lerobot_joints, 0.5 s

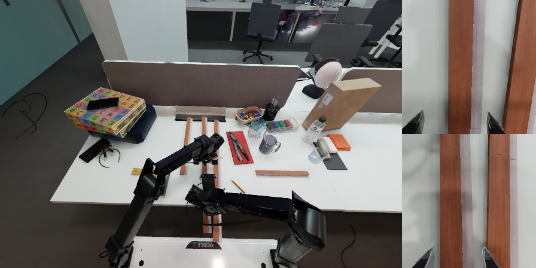R joints 64 99 61 -36 31 61, 228 -25 57, 53 -1 -85, -1 -100 0, 38. L joints -42 133 118 -60 -14 -41, 403 -10 57, 30 2 -95, 3 -100 -1, 47. Camera -59 14 813, 66 0 -76, 2 -100 2
{"right_j1.pos": 64.3, "right_j2.pos": 99.5, "right_j3.pos": 61.2, "right_j4.pos": -35.9, "right_j5.pos": 30.6, "right_j6.pos": 60.6, "right_grip.pos": 44, "left_j1.pos": -42.5, "left_j2.pos": 133.5, "left_j3.pos": 117.6, "left_j4.pos": -60.0, "left_j5.pos": -13.9, "left_j6.pos": -41.5, "left_grip.pos": 54}

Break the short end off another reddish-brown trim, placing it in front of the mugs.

{"right_j1.pos": 65.6, "right_j2.pos": 100.5, "right_j3.pos": 62.6, "right_j4.pos": -35.2, "right_j5.pos": 31.9, "right_j6.pos": 59.8, "right_grip.pos": 44, "left_j1.pos": -42.5, "left_j2.pos": 133.5, "left_j3.pos": 117.6, "left_j4.pos": -60.0, "left_j5.pos": -13.9, "left_j6.pos": -41.5, "left_grip.pos": 55}
